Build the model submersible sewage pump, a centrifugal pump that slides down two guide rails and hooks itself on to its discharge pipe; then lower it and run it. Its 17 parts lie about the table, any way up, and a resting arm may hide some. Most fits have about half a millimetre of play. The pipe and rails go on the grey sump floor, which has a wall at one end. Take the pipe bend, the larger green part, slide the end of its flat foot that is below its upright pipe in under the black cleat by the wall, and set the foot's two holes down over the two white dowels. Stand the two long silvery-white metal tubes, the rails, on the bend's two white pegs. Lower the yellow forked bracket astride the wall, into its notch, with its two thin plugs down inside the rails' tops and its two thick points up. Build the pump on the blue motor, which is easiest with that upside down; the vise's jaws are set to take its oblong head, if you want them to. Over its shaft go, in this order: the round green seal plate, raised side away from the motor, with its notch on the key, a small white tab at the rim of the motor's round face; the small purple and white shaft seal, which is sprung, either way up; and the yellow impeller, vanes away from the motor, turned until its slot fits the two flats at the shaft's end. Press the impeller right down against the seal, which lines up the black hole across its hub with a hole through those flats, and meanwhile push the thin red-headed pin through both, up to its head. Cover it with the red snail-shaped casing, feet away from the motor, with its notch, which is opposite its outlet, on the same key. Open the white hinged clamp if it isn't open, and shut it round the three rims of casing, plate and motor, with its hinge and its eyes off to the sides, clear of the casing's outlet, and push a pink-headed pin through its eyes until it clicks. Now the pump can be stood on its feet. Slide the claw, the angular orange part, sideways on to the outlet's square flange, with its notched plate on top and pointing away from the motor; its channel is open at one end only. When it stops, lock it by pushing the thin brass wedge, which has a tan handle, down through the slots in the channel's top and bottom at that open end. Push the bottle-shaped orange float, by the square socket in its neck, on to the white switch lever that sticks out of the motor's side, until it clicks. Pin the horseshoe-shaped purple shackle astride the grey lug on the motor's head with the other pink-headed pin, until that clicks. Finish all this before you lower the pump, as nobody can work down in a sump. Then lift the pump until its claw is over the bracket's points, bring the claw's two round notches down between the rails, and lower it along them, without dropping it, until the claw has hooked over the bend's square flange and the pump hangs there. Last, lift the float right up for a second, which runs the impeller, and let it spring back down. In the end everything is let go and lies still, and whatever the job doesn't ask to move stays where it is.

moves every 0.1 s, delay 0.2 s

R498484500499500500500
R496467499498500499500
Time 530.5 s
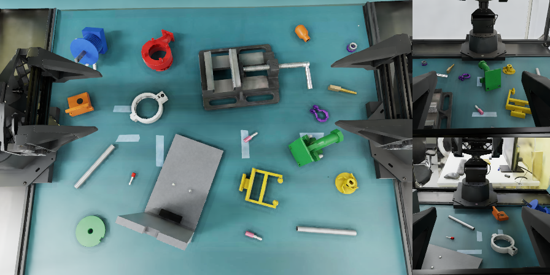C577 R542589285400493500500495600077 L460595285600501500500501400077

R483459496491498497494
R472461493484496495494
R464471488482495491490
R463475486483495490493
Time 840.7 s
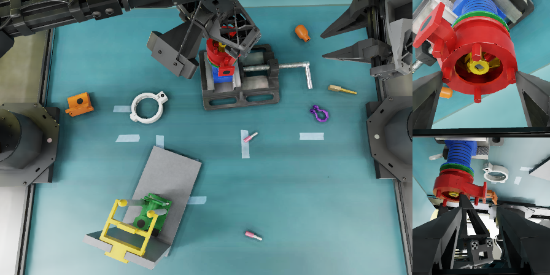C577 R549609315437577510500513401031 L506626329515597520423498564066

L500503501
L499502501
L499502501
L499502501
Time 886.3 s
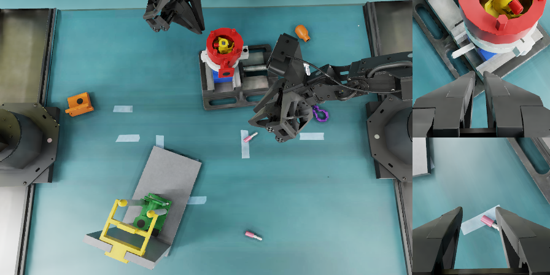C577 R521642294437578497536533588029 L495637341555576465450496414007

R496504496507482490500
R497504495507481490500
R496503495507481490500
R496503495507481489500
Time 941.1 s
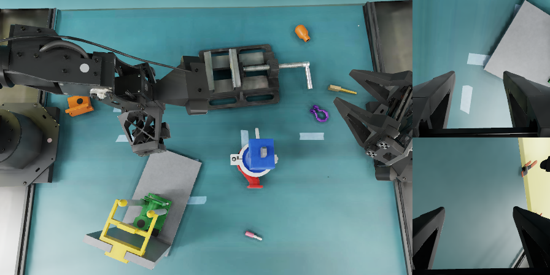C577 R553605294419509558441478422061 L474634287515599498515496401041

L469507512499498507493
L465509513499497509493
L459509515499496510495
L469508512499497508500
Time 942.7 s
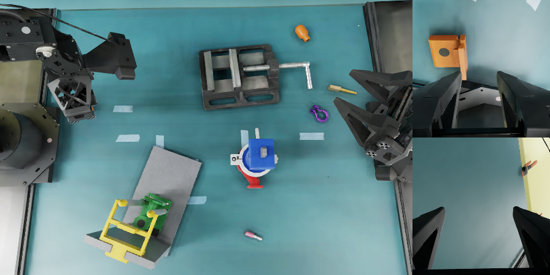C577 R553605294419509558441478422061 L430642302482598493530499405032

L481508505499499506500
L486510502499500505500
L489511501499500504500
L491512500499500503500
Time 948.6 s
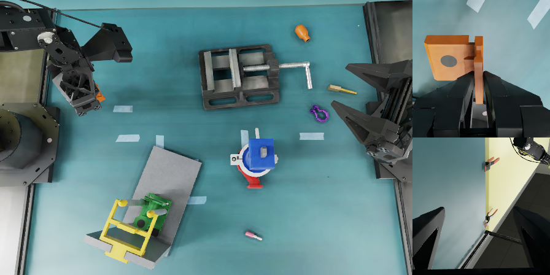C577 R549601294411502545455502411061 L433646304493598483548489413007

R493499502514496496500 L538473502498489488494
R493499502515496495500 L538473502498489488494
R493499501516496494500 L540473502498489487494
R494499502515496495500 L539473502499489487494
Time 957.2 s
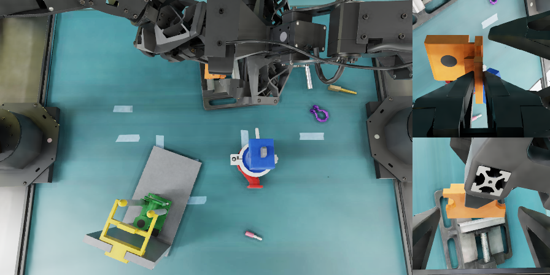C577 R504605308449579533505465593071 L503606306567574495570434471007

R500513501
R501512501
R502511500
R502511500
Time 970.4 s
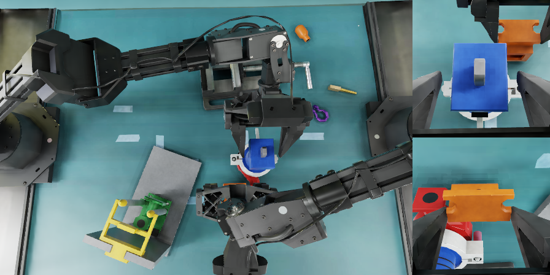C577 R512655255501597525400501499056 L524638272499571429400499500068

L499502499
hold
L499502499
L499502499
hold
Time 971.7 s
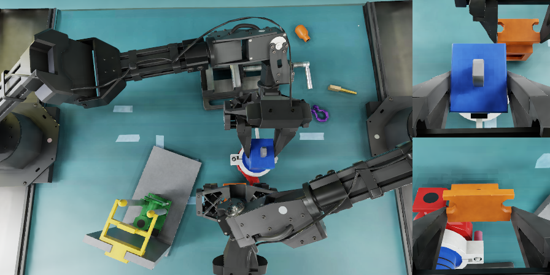C577 R512655255501597525400501499056 L524639271499571430400499501046

L499503500
L499505500500500501490
L498507501500500502490
L497510501501500503490
L498509501501500503490
L498509501
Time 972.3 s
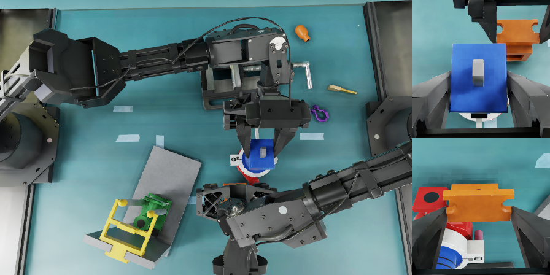C577 R512655255501597525400501499056 L524639271499571429400500501046

L498509502
L499509502
L499509502
L499509502
L499509502
L500508502
L500508500
L500507500
L499507501
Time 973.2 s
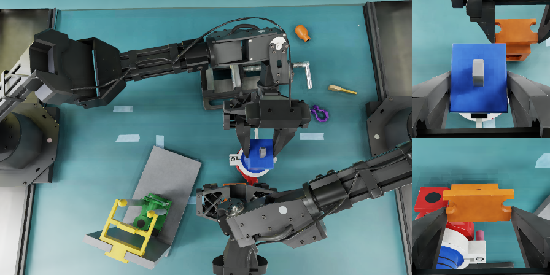C577 R512655255501597525400501499056 L523639271498571429400499502046

L499508501
L499508501
L499508501
L499508501
L499508501
L499508501
R500500500501502500490 L499508501
R500501501502503500490 L499508501
L499508501
R499502499 L499508501
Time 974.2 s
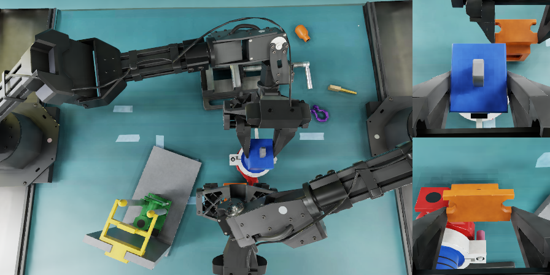C577 R512655255501597525400501500056 L523639271498571429400499502046

R499502499 L499508501
R498502499 L499508501
R499502499 L499508501
R499502500 L499508501
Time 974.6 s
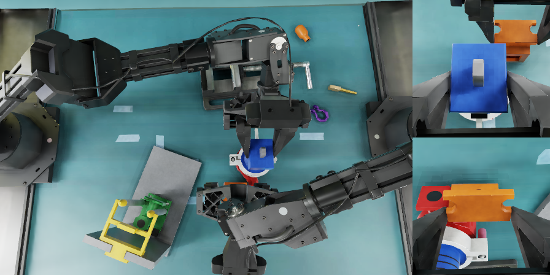C577 R512655255501597526400501502056 L523639271498571429400499502046

R500503500 L499508501
L499508501
L499508501
L499508501
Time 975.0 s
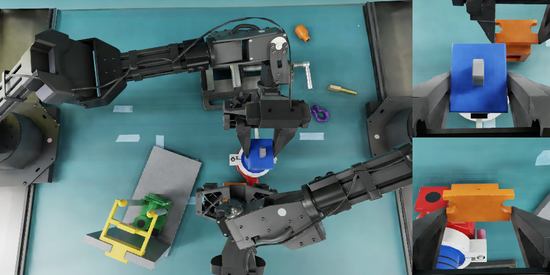C577 R512655255501597526400501502056 L523639271498571429400499502046

L499508501
L499508501
L499508501
R500500500 L499508501
R500500498499500501490 L499508501
L499508501
L499508501
R502500500 L499508501
R502500500 L499508501
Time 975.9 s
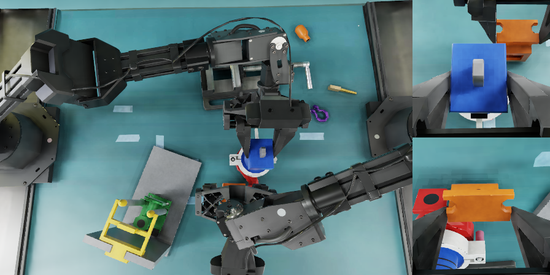C577 R512656255501597526400500502056 L523639271498571429400499502046

L499508501
L499508501
L499508501
L499508501
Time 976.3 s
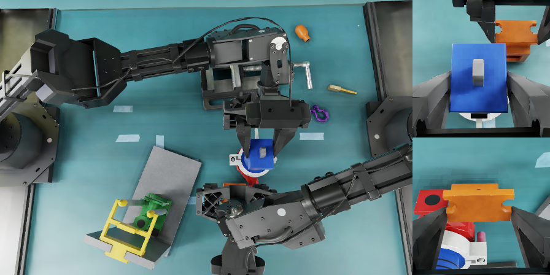C577 R512656255501597526400501502056 L523639271498571429400499502046

L499508501
R500498500 L499508501
R500498500 L499508501
L499508501
L499508501
L499508501
L499508501
L499508501
L499508501
R500499501 L499508501
L499508501
L499508501
L499508501
L499508501
L499508501
L499508501
L499508501
L499508501
L499508501
L499508501
L499508501
L499508501
L499508501
R502500500 L499508501
R503500500501500500490 L499508501
R504499500 L499508501
R504499500 L499508501
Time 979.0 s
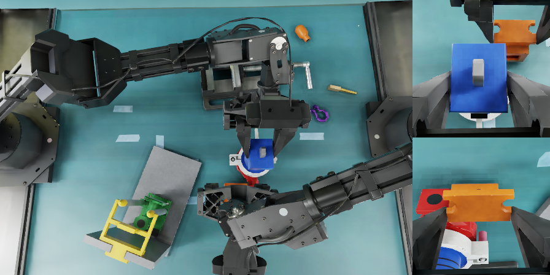C577 R513656255501597526400501502056 L523639271498571429400499502046

R504499499 L499508501
R503500500 L499508501
R502500500 L499508501
L499508501
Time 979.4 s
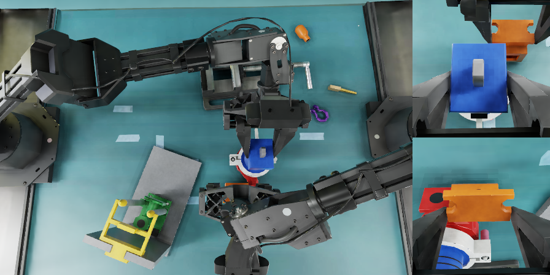C577 R513655255501597526400500502056 L523639271498571429400499502046

L499508501
L499508501
L499508501
L499508501
L499508501
L499508501
L499508501
L499508501
L499508501
R503501501 L499508501
R506500501 L499508501
R507500501 L499508501
R506500501 L498508500
R504500501 L498508500
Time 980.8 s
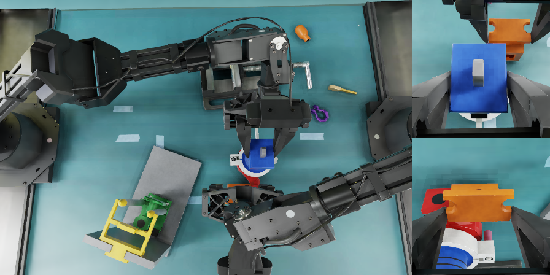C577 R515656255501597526400501502056 L524639271499571429400499501046

L498508500
L498508500
L498507500
L498507500
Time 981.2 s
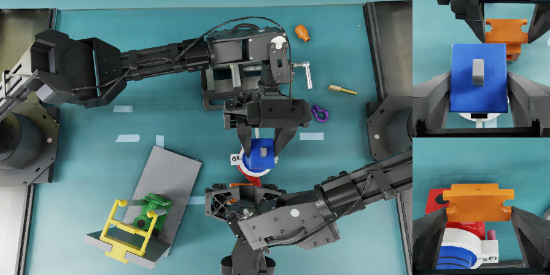C577 R516655255501597526400500502056 L524639272499571429400499501046

L498507500
L498507500
L498507500
L498507500
L497507500
L497507500
L498508500
L498508500
L498507500
R501501499500500498490 L498507500
R502503500500499496490 L498507500
R503503500500499496490 L497507499
R504503499500499496490 L496507499
R504502498500500499490 L496507499
R505500497500500501490 L496507499
R506500499500500503490 L496507499
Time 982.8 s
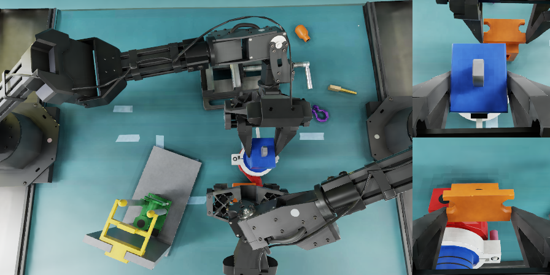C577 R517656255503596526400503501056 L524639272500571429400500500046

R505499500500500504490 L496507499
R504499500 L496507499
R503499501 L496507499
R502500501500500499490 L496507498
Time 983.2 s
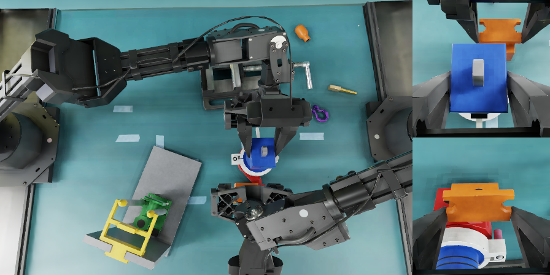C577 R519655255500596527400500500056 L524639272500571429400500500046

R501502502500500497490 L495507498
R500502501500501495490 L495507498
R500503499500501494490 L495507498
R500504499500501495490 L495507498
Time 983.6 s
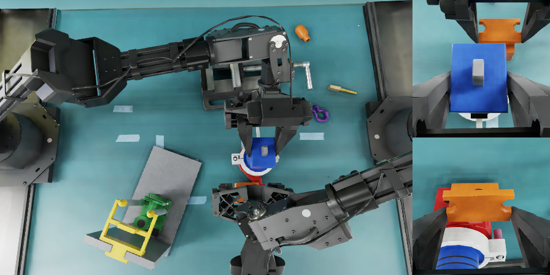C577 R519655256500596527400500499056 L524639272500571429400500500046

R500503498 L495507498500502502490
R501502498499500500490 L495507498500502503490
R501501498499500502490 L495507498501502503490
R502501498 L495508498500502503490
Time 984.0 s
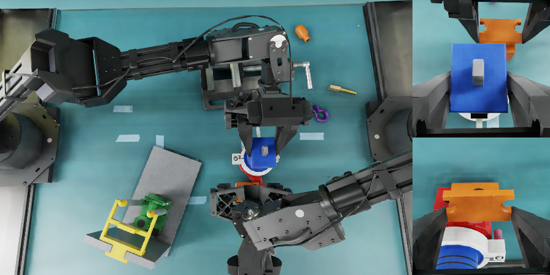C577 R519655256503596527400503500056 L525639272500571429400500500046

R501501499 L495508498501501503490
L495508498501501503490
L495507498501501503490
L495507498501502503490
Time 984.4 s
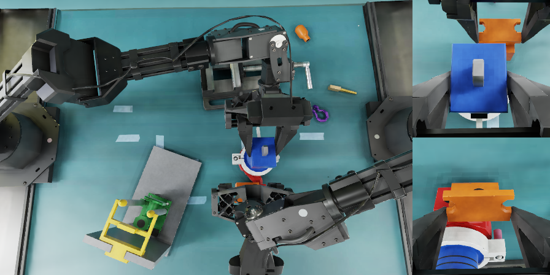C577 R519655256502596527400502499056 L525639272500571429400500500046

L495507498501502503490
R501502499 L495508498501501503490
L495508498501501503490
L495507498
L495507498501502503490
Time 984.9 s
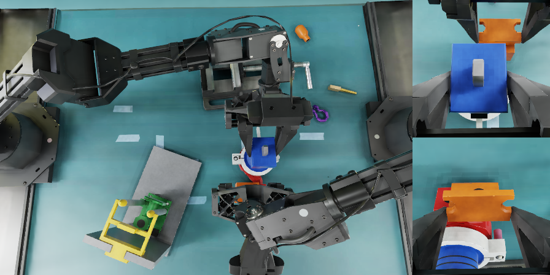C577 R519655256501596527400502500056 L525639272500571429400500500046

L495507498
L494508498500502503490
L495508498501501503490
R501502499500500497490 L495507498
R502503500500499496490 L495507498
R503502500501499496490 L495507498
R505502499501499496490 L495507498
R507502499501499498490 L494507498501502502490
R508501498501499500490 L494507498500502503490
R509500499501499502490 L494507498500502503490
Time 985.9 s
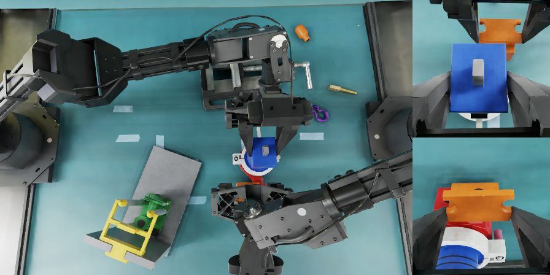C577 R519655256503596526400503500056 L525639272500571429400500500046

R509498500501499503490 L494507498500502503490
R509499500 L493507498501502503490
R508500501 L493507497501502503490
R507501501501500497490 L493508497501502503490
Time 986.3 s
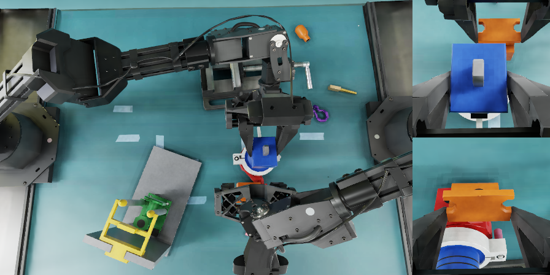C577 R520655256499597526400499499056 L525639272501571429400501499046

R505502502501500495490 L492507497501503503490
R505503501501500494490 L492508497501503503490
R505504501502501493490 L492508497500503504490
R505504500502500494490 L492507497500503504490
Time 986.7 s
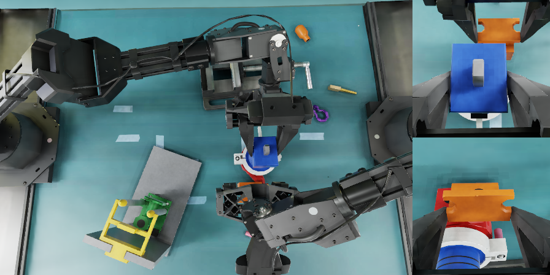C577 R521655256499597526400500498056 L525639272502571429400501499046

R505504499501500495490 L492508497501502504490
R505502499501500497490 L491508497501502504490
R506501500501500499490 L492508497501502504490
R505502500 L492508497500503504490
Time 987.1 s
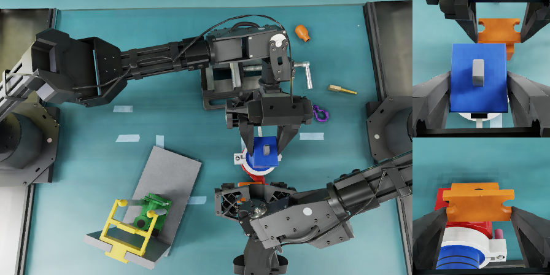C577 R521655256502596526400502499056 L525639272502571429400502499046

R505501500 L492508497500503504490
R505501500 L492508497501502504490
R505501500 L491508497501502505490
R505501500 L492507497500502504490
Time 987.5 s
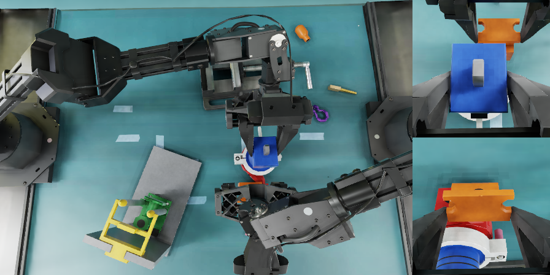C577 R521655256502597526400502499056 L525639272502571429400502499046

R504501499 L492507497500503504490
R504501499 L492507497501502504490
R504501499 L491508497501502505490
R504501499 L492507497501502504490
R504501499 L492508497500503504490
R504501499 L492507497501503504490
R504501499 L491508497501502505490
R504501499 L492509497501502504490
R504501499 L492508497500502504490
R503502500501500497490 L492508497500502504490
R502503500501499495490 L492508497501502504490
R504504500501499494490 L492508497501502504490
R504503500501499495490 L492508497501502504490
R505502499501499498490 L492508497501502504490
R507501499501500500490 L492508497501502504490
R507500499501500501490 L492508497501502504490
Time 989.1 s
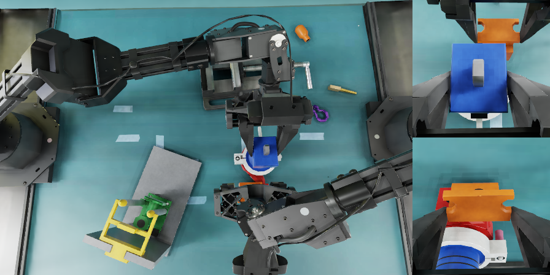C577 R521655256504596526400505498056 L525639272502571429400502499046

R507499500501500503490 L492508497501502504490
R507499500 L492508497501502504490
R507500501 L492508497501502504490
R505501502501499497490 L492508497501502504490
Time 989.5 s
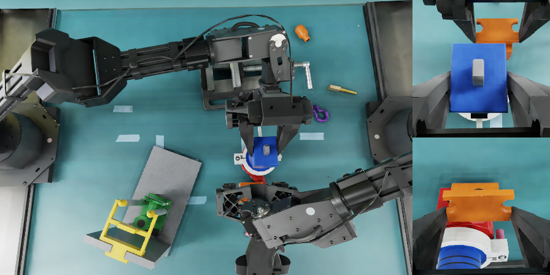C577 R521655256501597526400501498056 L525639272502571429400502499046

R505502502501500495490 L492508497501503504490
R504503501501500494490 L492508497501503504490
R503504501501500493490 L491508497501503504490
R504504501501500494490 L491508497500503505490
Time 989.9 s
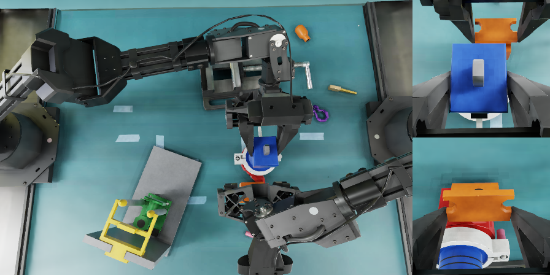C577 R522655256500597526400501497056 L525639272502571429400502499046

R504504500501500495490 L492508497500503504490
R504503500501500498490 L492508497501502504490
R504501500501500500490 L491508497501502504490
R504501500 L492508497501502504490
